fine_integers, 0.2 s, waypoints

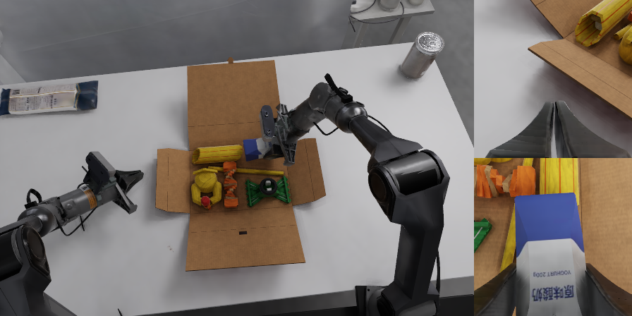R 408 -102 63, 3 53 -85, 100 -6 0, 47. L 373 234 56, 53 -67 -52, -79 -61 -2, 0. Camera -2 3 875, 43 -3 -90, -12 -99 -3
40755,-10199,6267,-19668,-18570,-5608,4709,37309,23420,5582,21723,-10888,12291,0

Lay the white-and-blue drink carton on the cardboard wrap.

40944,-10230,6745,-19681,-18515,-5820,264,36742,22514,4252,21222,-10721,12081,28
